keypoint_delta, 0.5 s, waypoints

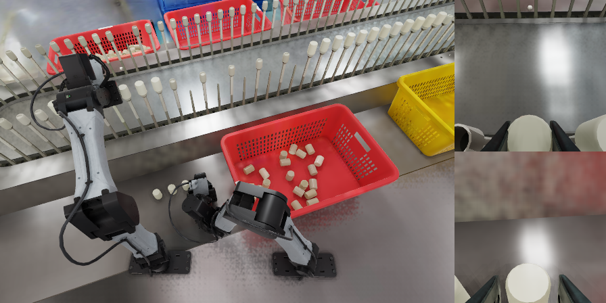R -122 844 402, -21 29 93, 97 -3 23, 41. L -376 521 542, -24 62 74, 95 0 31, 27. Camera 874, -2 84 54, 100 2 0

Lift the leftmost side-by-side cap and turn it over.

R501468499490486502499493504 L500491499496499500504499503
